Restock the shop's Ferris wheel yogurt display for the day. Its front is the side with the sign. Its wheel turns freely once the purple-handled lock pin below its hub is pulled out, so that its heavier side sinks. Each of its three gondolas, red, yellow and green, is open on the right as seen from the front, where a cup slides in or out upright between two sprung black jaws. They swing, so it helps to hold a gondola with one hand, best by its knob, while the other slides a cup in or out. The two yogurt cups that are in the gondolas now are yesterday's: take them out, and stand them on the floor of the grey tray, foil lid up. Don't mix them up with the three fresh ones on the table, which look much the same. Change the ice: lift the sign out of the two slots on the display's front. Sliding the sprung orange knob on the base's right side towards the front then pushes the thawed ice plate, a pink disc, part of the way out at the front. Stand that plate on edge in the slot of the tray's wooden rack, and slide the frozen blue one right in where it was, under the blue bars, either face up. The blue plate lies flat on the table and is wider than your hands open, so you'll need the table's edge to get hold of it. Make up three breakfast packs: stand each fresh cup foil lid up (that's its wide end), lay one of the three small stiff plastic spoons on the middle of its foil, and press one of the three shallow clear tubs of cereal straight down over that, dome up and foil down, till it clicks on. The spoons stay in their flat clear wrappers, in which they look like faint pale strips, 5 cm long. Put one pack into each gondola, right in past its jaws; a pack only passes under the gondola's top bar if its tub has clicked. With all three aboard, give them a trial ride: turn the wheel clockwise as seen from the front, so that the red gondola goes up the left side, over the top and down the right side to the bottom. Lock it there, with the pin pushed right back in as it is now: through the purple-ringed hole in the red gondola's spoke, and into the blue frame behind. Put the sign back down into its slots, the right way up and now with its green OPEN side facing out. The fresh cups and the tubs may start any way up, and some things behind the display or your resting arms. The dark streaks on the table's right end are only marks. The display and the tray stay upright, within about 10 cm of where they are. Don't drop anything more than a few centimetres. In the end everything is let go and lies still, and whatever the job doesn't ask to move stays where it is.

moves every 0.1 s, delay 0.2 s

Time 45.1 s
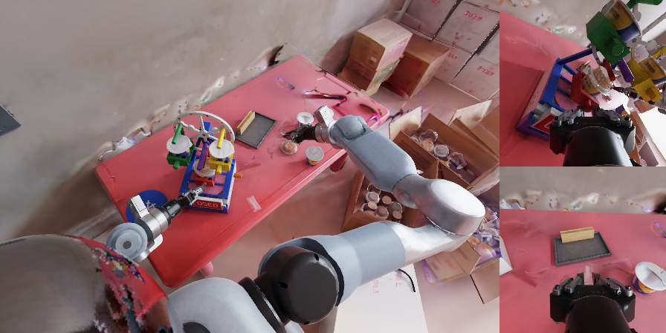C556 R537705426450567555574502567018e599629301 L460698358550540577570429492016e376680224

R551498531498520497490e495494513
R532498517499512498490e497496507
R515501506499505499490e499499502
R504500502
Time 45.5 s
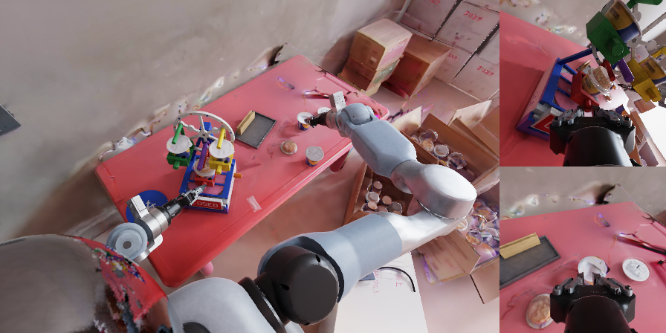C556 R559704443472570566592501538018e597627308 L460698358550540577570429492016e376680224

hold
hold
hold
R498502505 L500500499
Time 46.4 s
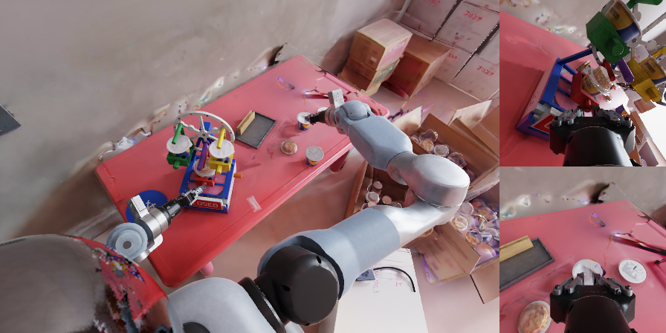C556 R559706447474571566593501536018e594623313 L460698358550540577570429492016e376680224

R499503506 Le495494502
R501504503
R502505501 L501500498
R502504499500500500514 L501500498
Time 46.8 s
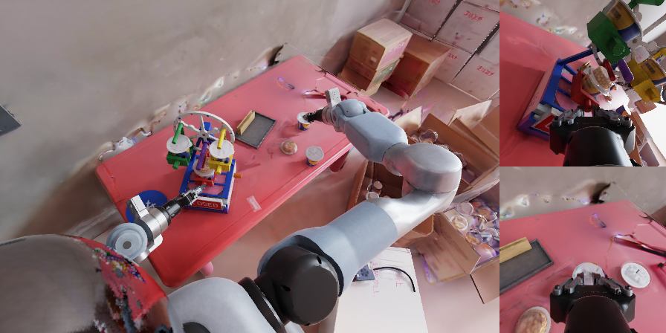C556 R557707450474571566593501536018e592620317 L460698358550541577570429493016e375679225

R501502499500500500513 L501500498
R501502499500500500511 L502500498
R501501499 L502500498
R501499499 L502500498
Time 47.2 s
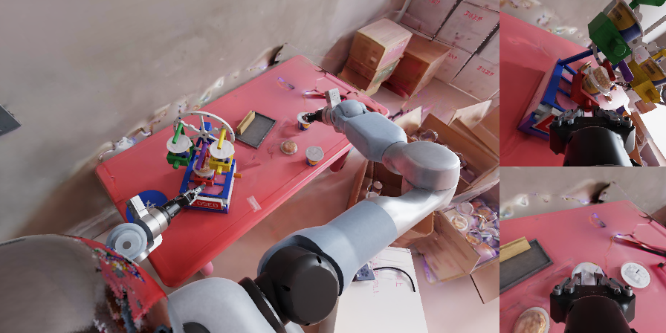C556 R557708450474570566593500536028e592619318 L459698358549541577570429493016e375678225

R501496499 L502500498
R500494499 L502500498
R498494500 L502500498
R498495500 L502500498
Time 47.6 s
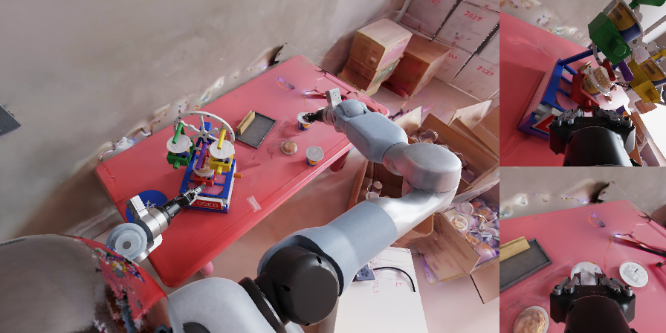C556 R558707450475571566593500536029e592620317 L459698358549541577570429493016e375678225

R499494500 L502500498
R499494500 L502500498
R498494500 L502500498e496496502
R498495500 L502500498e496496502
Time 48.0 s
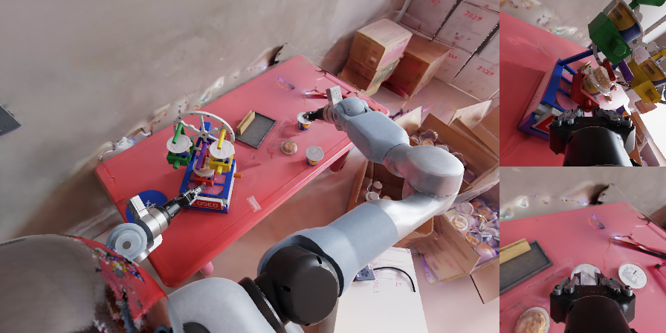C556 R558705450475571566593500536029e593621316 L459698358549541577570429493016e375678225

R499495500 L502500498
R499496499 L502500498
R499496499500500500540e501496500 L503500498
R499496500500500500540e500495500 L503500498
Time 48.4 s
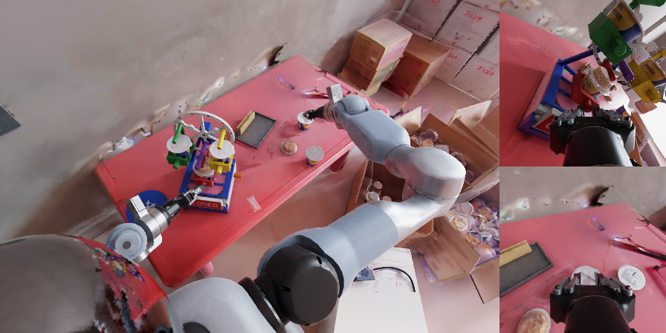C556 R558703450475571566593500536029e593622315 L459698358549541577570429493016e374677225

R499496500500499500534 L502500498
R499498499500499500515 L502500498
R500500500500500500505 L502500498
L502500498
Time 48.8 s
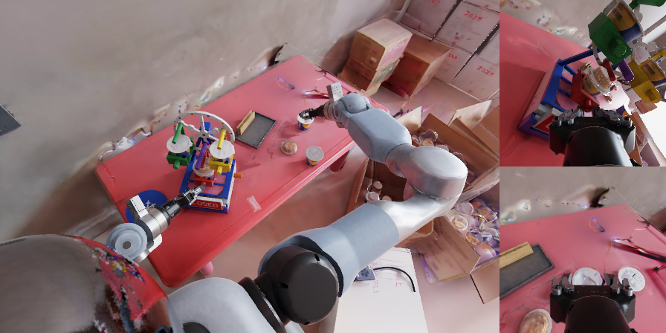C556 R558701450474571566593500536070e593621315 L459698358549541577570429493016e374677225

L502500498
L503500498
L503500498
L502500498
L502500498
R493500496501498502500e502503496 L502500498
R474499484502493506500e507509487 L502500498
R447496466504486512500e512518474 L502500498
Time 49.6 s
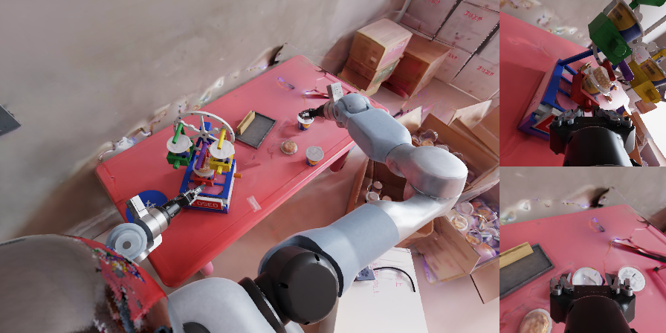C556 R557701450474570566593500537073e594622314 L459698358549541577570429493016e374677225

R423485448507479518500e515526463 L503500498
R407471431510473521500e514532454 L502500498
R402455415514470522500e511536448 L502500498
R405441403517469522500e507538445 L502500498
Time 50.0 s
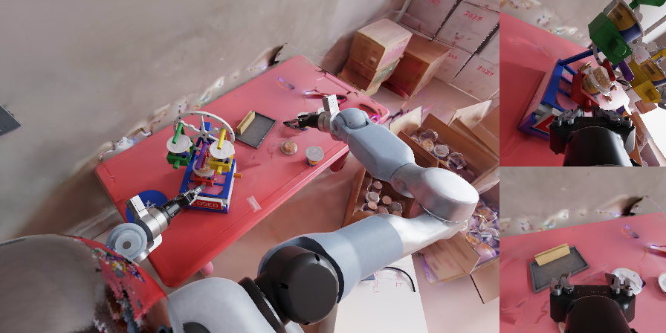C556 R535698434447558562581513557073e598629303 L459698358549541577570429493016e374677225

R416436394518469520500e502537445 L503500498
R430437396519471516500e497534449 L503500498
R446445405518475512500e494529456 L502500498
R463458425515482508500e493522466 L502500498
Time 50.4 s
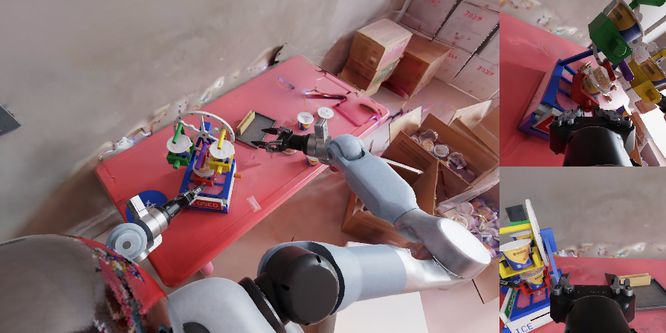C556 R501677394412526540544514589073e601643282 L459698358549541577570429493016e374677225

R479474453510489505500e495513479 L502500498
R491488480504495502500e498506491 L503500498
R498496496 L503500498
L502500498
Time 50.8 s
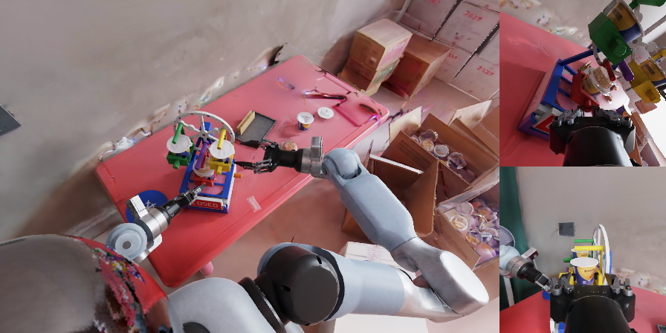C556 R488663368403511522522502598073e599651270 L459698358549541577570429493016e374677225

L502500498
L502500498
L503500498
L502500498
L502500498
L502500498
L502500498499501500517
L502500498499501500517
L502499499500501500515
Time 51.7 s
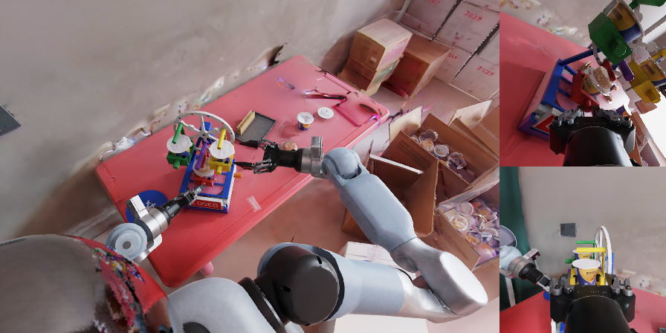C556 R488662368403511521521501598073e598651270 L459698358549541577570429493016e374677225

L501497501501500500505
L493488488
L484478476
L480471470
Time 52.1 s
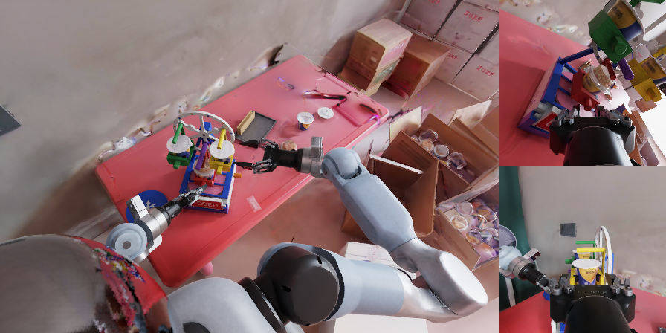C556 R488662368403511521521501598073e598651270 L459698357550542576570429493031e373677224

L482469470
L482470469
L481470470
L490480482
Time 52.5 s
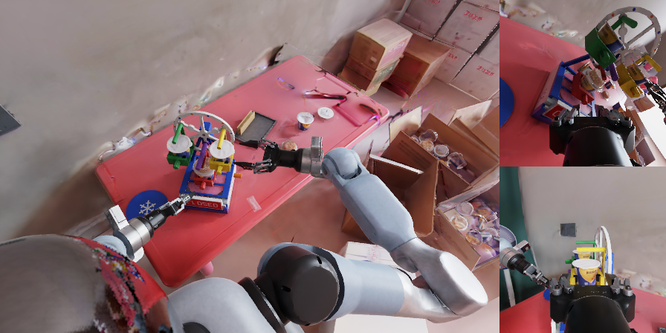C556 R488662368403511521521501598073e598651270 L451689345549542576570429494032e367672213

L498490495
L502497500
L501498500
L501498500e497496502
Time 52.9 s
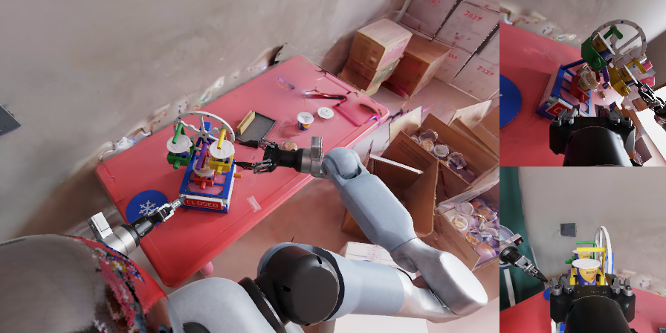C556 R488662368403511521521501598073e598651270 L447683339550541576570429493032e363667206

L501497501e497496502
L501496501
L501497501
L501497501
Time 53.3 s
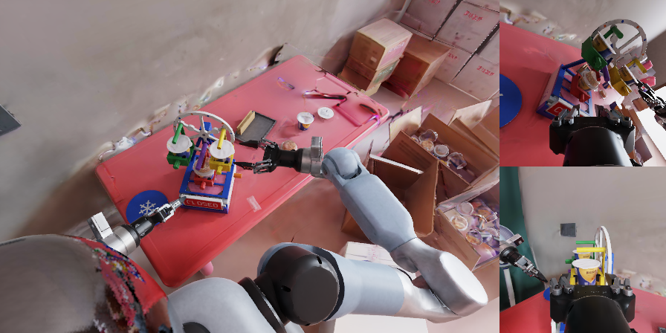C556 R488662368403511521521501598073e598651270 L447683339549542576570429493032e363667207

L501497501
L501497501
L501497501
L501497501
L501497501
L500498500
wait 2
L507494506e501502510
L525481517501499499500e506505534
L548468526e512506560
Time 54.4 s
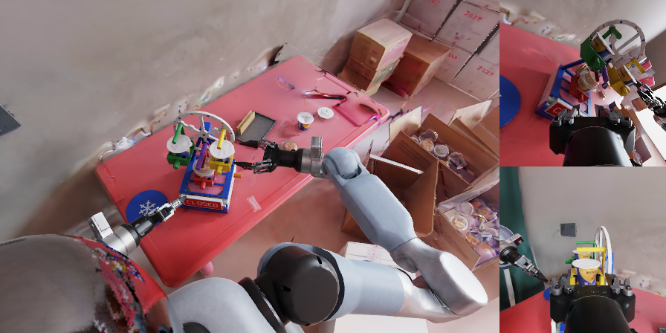C556 R488662368403511521521501598073e598651270 L448683340550541576570429493032e363667209

L563463524e518502574
L562466516500502501500e520496570
L543480507e515494548
L518492503e506496520
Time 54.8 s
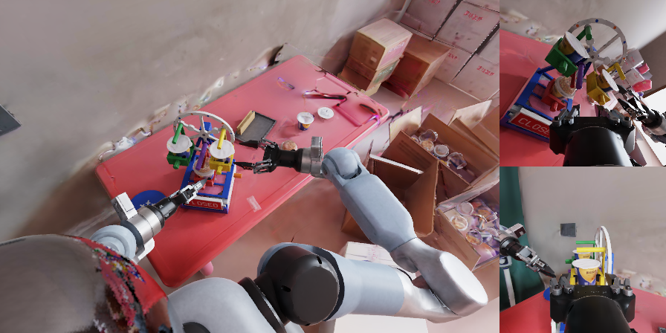C556 R488662368403511521521501598073e598651270 L467670348549540577569428493032e367668229

L502501501
L498502501
L499502501
L499502501
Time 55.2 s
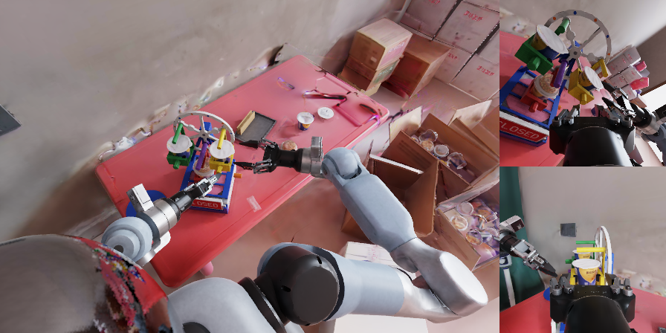C556 R488662368403511521521501598073e598651270 L475666349550540577570429492032e370667239

L499502501
L499502501
L499502501
L499502500
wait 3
R495501501 L500502503
R491501502 L501502505
R489502501 L502502506
R490501501 L502502505
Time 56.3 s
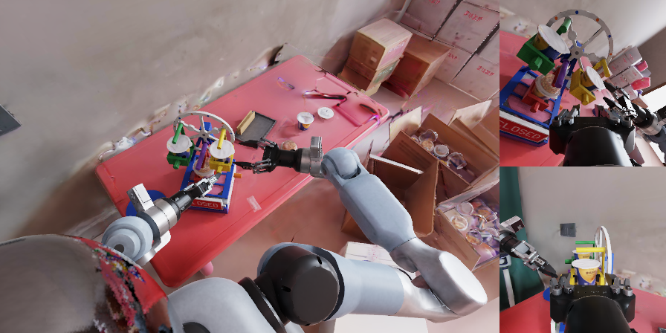C556 R487662368403510521522501598073e598651270 L475667350550541577570429493032e371667239

R491501501 L502502505
R491501501 L502501504
R493502501 L502501503
R494501501 L501501503
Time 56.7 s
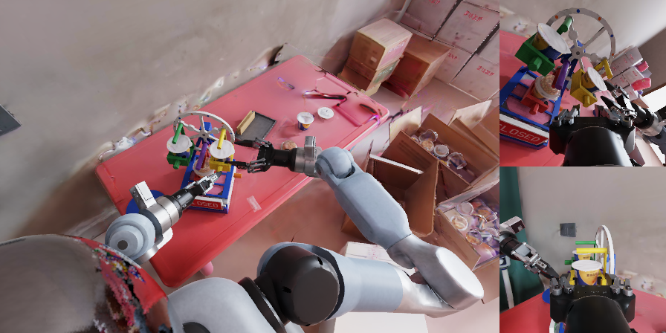C556 R484663368403510521522501598073e598652273 L475668352550541577570429493032e371667241

R494501501 L502501503
R494501501 L502500503
R494501501 L502500503
R495501501 L501501503
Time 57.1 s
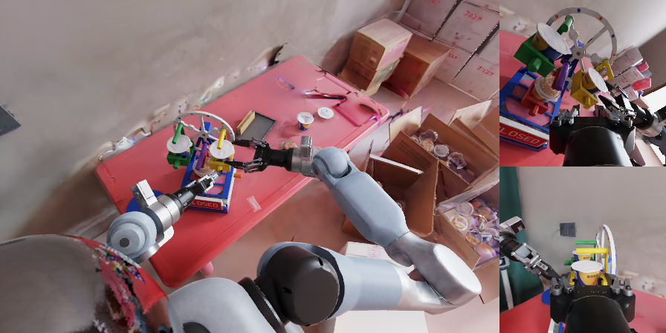C556 R481663369403510521522501598073e598652274 L475669354550541577570429493032e372667241

R495501500 L502501502
R494501501 L502501502
R494501501 L502501502
R494501501 L501501503
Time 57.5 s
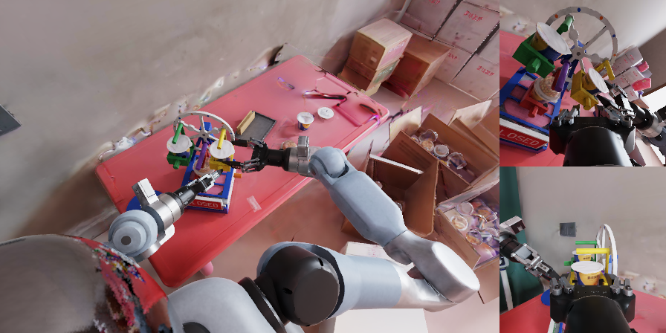C556 R479663369403510521522501598073e598652275 L476669355550541577570429493032e372667242

R495501501 L502501503
R494501500 L502500503
R495501501 L502500502
R497501500500500500460 L501500501500501501469
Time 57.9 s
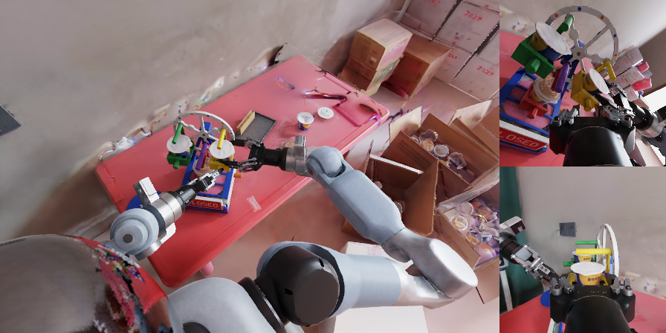C556 R477663369403510521522501598073e598652277 L476670356550541577570429493032e373667243

R499501500500500500460 L501500500500501501469e498496502
R499501500500500500460 L501500500500500500479
R499501500500500500460 L501500500500500500485
R500500501500500500460 L501500500500500500485
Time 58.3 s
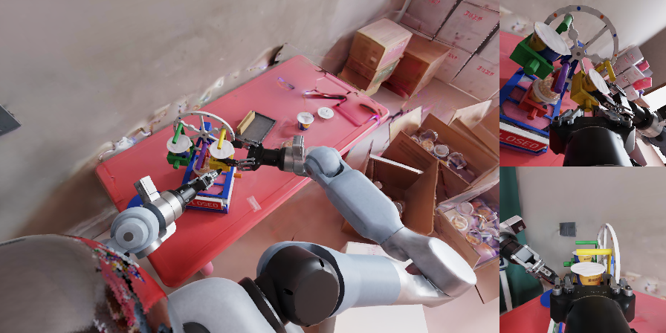C556 R476664369403510521521501598060e598652277 L476670356550541576570429493016e373667244

R500500501500500500460 L501500500500500500485
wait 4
R506500499
R512499499
R516499499
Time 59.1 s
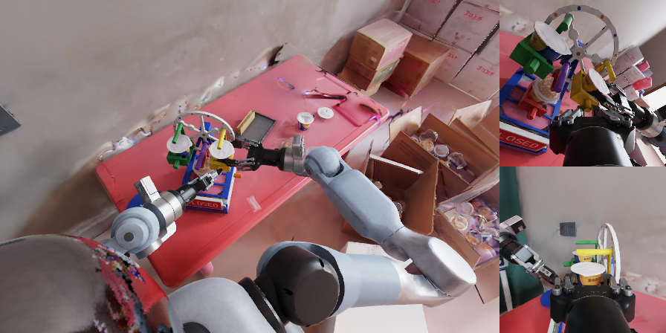C556 R477664369403510521521501598060e598652277 L476670356550541576570429493016e373667244

R516500499
R516500499
R515499499
R514499499
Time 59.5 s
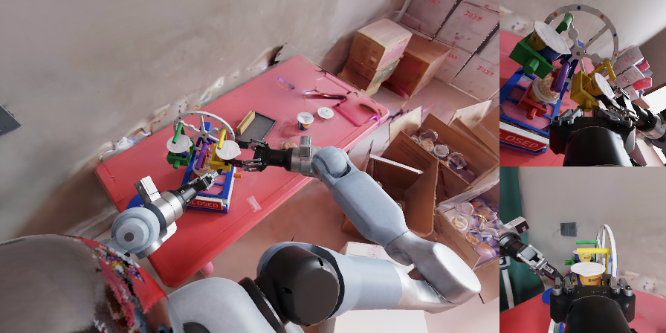C556 R482663369403510521521501598060e598652274 L476670356550541576570429493016e373667244

R512499499
R508500500
R518489498
R531479496
